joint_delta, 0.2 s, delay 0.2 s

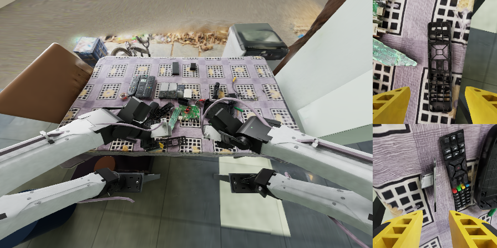R joints 45 76 46 -49 17 -35, 204 -174 73, 33 -8 -94, 92 -18 34, 30. L joints -34 75 45 -44 19 44, 190 121 84, 6 -42 -90, -99 -16 1, 66. Camera 47 -4 555, 42 1 -91, 0 -100 -1

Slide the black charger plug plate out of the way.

R483527466565496482498 L500500500500500500499
